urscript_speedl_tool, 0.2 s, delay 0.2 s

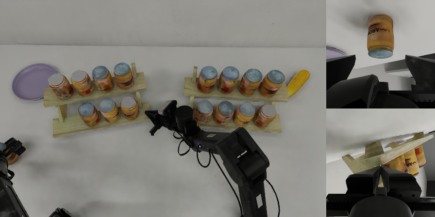R -72 836 422, -84 25 48, -53 -30 -79, 0. L -561 776 229, -52 72 46, -66 0 -75, 84. Camera 892, -1 88 47, 100 1 0

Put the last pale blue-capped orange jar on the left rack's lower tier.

speedl(in_tool([0.001, -0.003, -0.004, 0.01, 0.02, 0.00]), a=5) # right
rq_move(255) # right
speedl(in_tool([0.008, 0.002, 0.124, 0.00, 0.00, 0.00]), a=5) # left
rq_move(9) # left
